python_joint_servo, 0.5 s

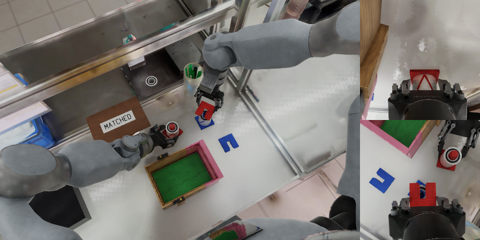R joints 42 61 -110 85 30 3 -54, 482 -190 110, -8 10 -99, 79 61 0, 61. L joints 156 69 -61 -90 86 14 1, 485 -45 12, 27 -65 -71, 93 38 0, 62. Camera 129 85 988, 37 -17 -91, -42 -91 0
right.servo_j([0.741, 1.058, -1.912, 1.488, 0.523, 0.056, -0.947])
right.gripper.move(0.061)
left.servo_j([2.726, 1.202, -1.061, -1.570, 1.506, 0.241, 0.025])
left.gripper.move(0.062)

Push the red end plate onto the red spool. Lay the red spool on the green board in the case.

right.servo_j([0.570, 1.190, -1.768, 1.342, 0.665, -0.241, -0.921])
right.gripper.move(0.045)
left.servo_j([2.711, 1.228, -1.025, -1.572, 1.475, 0.268, 0.024])
left.gripper.move(0.045)
